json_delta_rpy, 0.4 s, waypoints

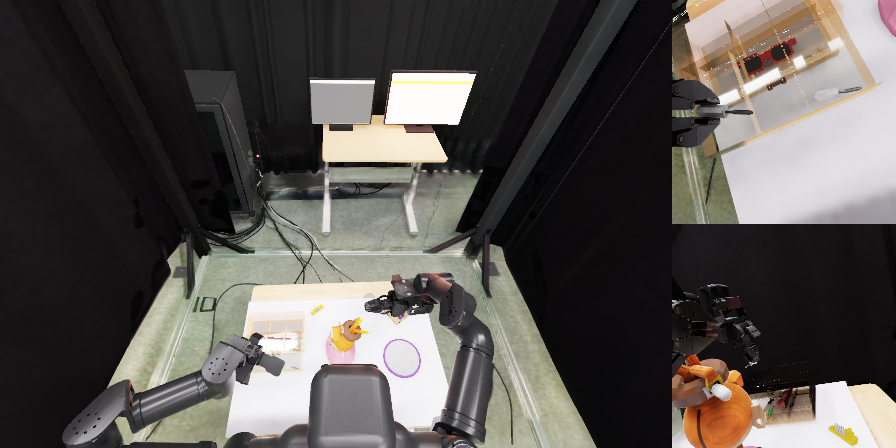R 458 -117 232, -12 99 -2, -21 -5 -98, 0. L 321 295 148, 23 4 -97, -89 42 -20, 12. Camera -42 38 1211, 68 -4 -73, -3 -100 2

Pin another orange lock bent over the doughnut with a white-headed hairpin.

{"right": {"position": {"x": -0.1, "y": 0.1, "z": 0.0}}, "left": {"position": {"x": -4.3, "y": -26.5, "z": 1.7}, "rotation": {"roll": 5.8, "pitch": -12.7, "yaw": -22.0}, "grip": 0.00}}
